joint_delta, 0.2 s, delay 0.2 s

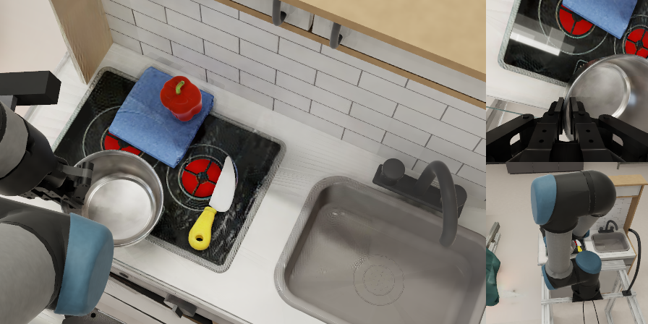R joints -169 -96 155 -153 -104 -10, 257 125 140, 12 -22 -97, 33 -91 25, 6. Camera 82 -179 945, 34 16 -93, 43 -90 0

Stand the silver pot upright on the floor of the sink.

R405534486468511426494
